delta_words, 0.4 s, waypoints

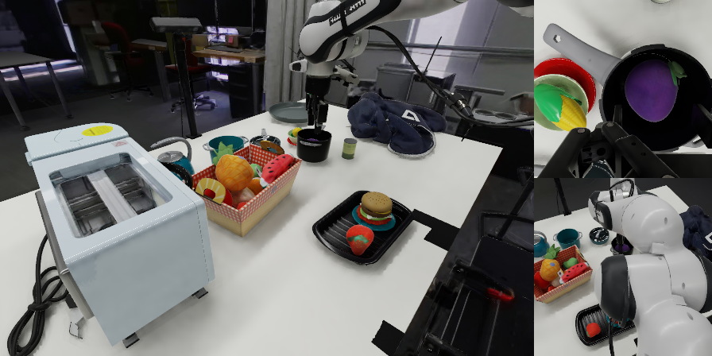R 154 334 841, 1 100 1, 16 1 -99, 67. Camera 444, 0 53 85, 100 0 0

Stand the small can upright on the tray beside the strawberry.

R right 48 up 25 away 2 cw 3 open 1
